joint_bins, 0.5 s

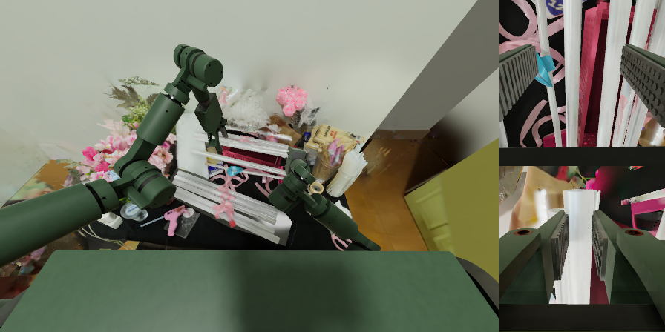R joints 126 -108 36 89 -26 -101 -30, 597 -176 139, 75 -13 -64, -63 16 -76, 18. L joints -151 -118 118 -62 -12 114 -120, 616 119 202, 18 -11 -98, 95 -22 20, 66. Torso joints 98. Base. Head 0 51. Camera 114 2 676, 62 0 -78, 0 -100 0

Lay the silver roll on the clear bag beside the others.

130 110 117 156 116 84 117 0 128 128 128 128 128 128 128 197 128 128 128 128 128 128
